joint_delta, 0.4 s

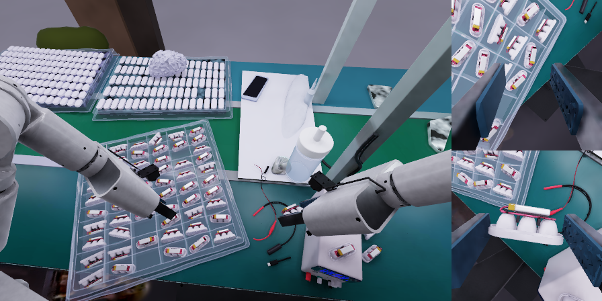R joints -29 76 33 -96 65 90 36, 385 -73 213, 11 42 -90, 55 -78 -30, 61. L joints -122 -92 118 -106 -43 121 -13, 401 208 187, -8 -39 -92, -63 -70 35, 38. Camera 254 66 635, 56 1 -83, 1 -100 -1

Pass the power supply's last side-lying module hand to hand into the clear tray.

R417474508534536275108484 L432447396584414480323507
